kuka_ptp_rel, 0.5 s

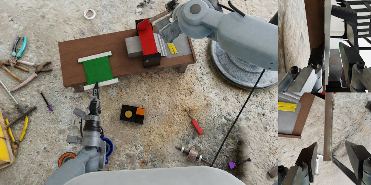R joints 17 50 -67 91 -22 -25 -49, 648 -134 359, 60 8 -79, 64 55 54, 39. L joints 66 -69 14 -59 -128 -19 52, 467 156 147, 99 -12 2, -2 1 100, 20. Camera 104 7 1197, 29 -2 -96, -5 -100 0

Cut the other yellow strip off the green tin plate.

R: PTP_REL {A1 -0.08, A2 -0.07, A3 0.08, A4 0.06, A5 -0.08, A6 0.01, A7 -0.01}
R: GRIP(39.8)
L: PTP_REL {A1 0.65, A2 0.20, A3 -0.04, A4 -0.62, A5 0.20, A6 -0.39, A7 0.01}
L: GRIP(0.0)
